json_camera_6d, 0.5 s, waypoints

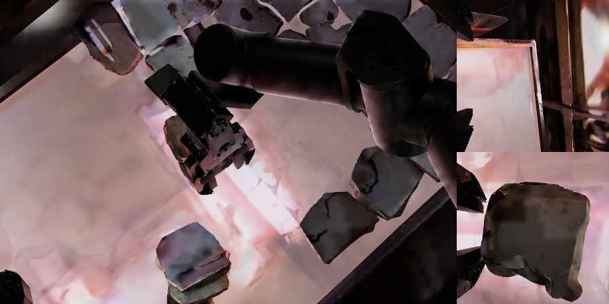R -5 39 1186, 15 41 90, 78 -61 15, 45. L -378 197 995, -43 -50 76, 85 -51 15, 82. Camera 1157, 0 -30 -95
{"right": {"position": [-0.005, 0.039, 1.186], "rotation": [-0.612, -0.677, 0.409, 0.777, -0.612, 0.148], "gripper": 0.045}, "left": {"position": [-0.378, 0.197, 0.995], "rotation": [-0.307, -0.707, -0.638, 0.849, -0.506, 0.151], "gripper": 0.082}}

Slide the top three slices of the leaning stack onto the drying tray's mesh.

{"right": {"position": [-0.006, 0.004, 1.195], "rotation": [-0.714, -0.591, 0.376, 0.677, -0.719, 0.154], "gripper": 0.044}, "left": {"position": [-0.378, 0.197, 0.995], "rotation": [-0.307, -0.707, -0.638, 0.849, -0.506, 0.151], "gripper": 0.082}}
